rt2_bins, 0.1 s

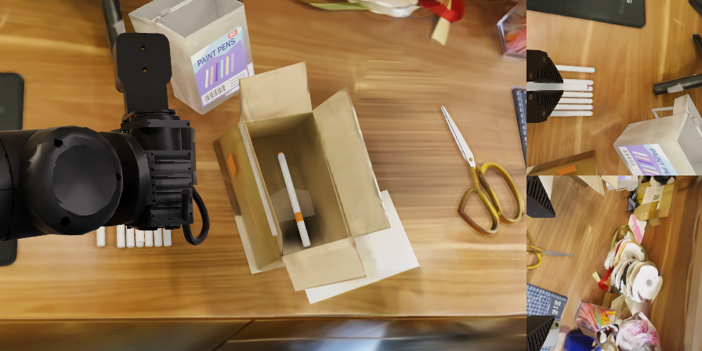R 374 -461 270, 76 27 -59, 35 -93 3, 108. L 439 124 107, 32 3 -95, 4 -100 -2, 9. Camera 146 193 863, 34 -26 -90, -10 -96 25

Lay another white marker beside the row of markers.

0 128 128 128 128 128 128 0 129 134 125 129 129 129 255
